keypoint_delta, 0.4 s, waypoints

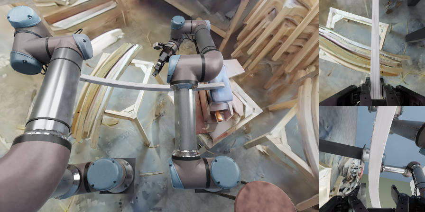R -32 813 572, -48 -4 -88, 19 -98 -5, 68. L -427 662 461, -7 100 5, 3 5 -100, 23. Camera 1018, -1 91 41, 100 1 0

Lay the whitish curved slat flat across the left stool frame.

R495500496502503499505494499 L495499500499498524500500478
